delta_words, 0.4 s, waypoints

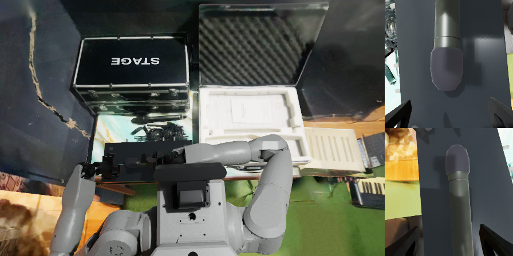R -211 1187 229, -61 79 5, 10 1 100, 65. L -388 1225 234, 44 86 27, -5 32 -95, 82. Camera 1364, -1 94 34, 100 1 0

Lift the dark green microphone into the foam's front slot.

R right 26 down 41 away 10 tipaway 5 ccw 3 tipright 12 close 1 L right 2 down 1 near 1 tipaway 0 close 1
